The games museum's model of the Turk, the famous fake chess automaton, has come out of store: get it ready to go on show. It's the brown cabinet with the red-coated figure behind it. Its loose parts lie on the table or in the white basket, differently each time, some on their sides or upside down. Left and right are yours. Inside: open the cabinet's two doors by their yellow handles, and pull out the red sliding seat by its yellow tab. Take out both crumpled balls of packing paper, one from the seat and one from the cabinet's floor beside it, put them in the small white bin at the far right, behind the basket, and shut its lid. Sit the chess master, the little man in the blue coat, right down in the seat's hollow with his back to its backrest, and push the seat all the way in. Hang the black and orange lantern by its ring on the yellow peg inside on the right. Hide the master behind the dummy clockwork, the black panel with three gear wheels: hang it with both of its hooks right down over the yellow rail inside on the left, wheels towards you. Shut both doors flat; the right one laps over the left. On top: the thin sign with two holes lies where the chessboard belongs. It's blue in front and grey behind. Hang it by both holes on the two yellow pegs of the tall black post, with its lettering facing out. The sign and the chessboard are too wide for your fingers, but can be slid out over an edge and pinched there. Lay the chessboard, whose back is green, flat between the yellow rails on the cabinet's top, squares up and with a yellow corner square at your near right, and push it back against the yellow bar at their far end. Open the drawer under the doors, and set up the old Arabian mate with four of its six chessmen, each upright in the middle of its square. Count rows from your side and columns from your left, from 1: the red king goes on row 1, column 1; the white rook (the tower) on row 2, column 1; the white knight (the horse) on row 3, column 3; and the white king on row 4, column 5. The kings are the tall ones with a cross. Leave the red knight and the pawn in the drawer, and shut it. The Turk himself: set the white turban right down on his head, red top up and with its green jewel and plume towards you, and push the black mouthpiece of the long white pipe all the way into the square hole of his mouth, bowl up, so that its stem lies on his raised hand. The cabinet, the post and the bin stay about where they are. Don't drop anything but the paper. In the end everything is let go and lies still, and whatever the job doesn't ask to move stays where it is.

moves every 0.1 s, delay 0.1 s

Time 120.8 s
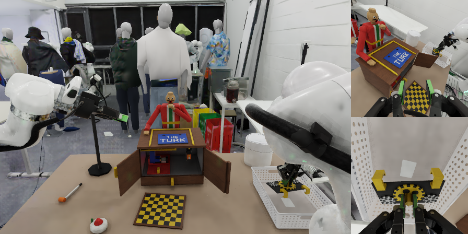C520 R611639438494597524402499480017e561528327 L455570441583544533550467420042e348534315

R500498501
hold
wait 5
R495477503504490497490
R490454505508479495490
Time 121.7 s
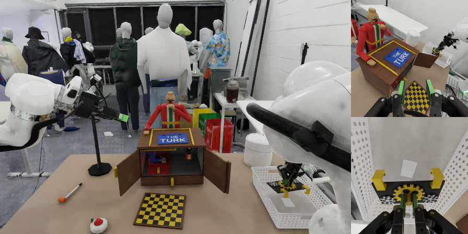C520 R611637438495597525403501477017e561528326 L455570441583544533550467420042e348534315

R485440505511476495490
R486446503510476495490
R487450504510476495490
R483449504509475494490
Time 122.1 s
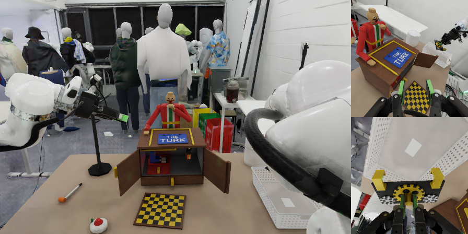C520 R604612441491592538420517442017e557532311 L455570441583544533550467420042e348534315

R473453501510474493490
R466458499510473492490e509505468
R457469496510473492490e511507466
R453477494509474492490
